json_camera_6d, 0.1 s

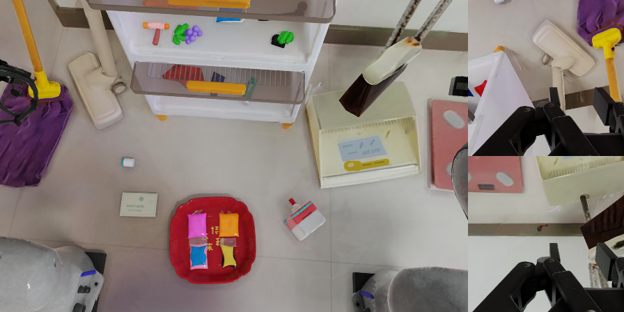R 388 -108 623, 10 -18 98, -99 -10 9, 45. L -408 -153 712, 12 -1 99, -93 -35 11, 44. Camera 973, 0 -33 -94
{"right": {"position": [0.388, -0.108, 0.623], "rotation": [-0.086, 0.978, 0.188, -0.991, -0.104, 0.086], "gripper": 0.045}, "left": {"position": [-0.408, -0.153, 0.712], "rotation": [-0.341, 0.938, 0.056, -0.932, -0.345, 0.109], "gripper": 0.044}}

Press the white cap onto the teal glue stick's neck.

{"right": {"position": [0.338, -0.086, 0.621], "rotation": [-0.113, 0.971, 0.209, -0.983, -0.140, 0.117], "gripper": 0.046}, "left": {"position": [-0.393, -0.142, 0.735], "rotation": [-0.478, 0.878, 0.018, -0.864, -0.474, 0.171], "gripper": 0.044}}
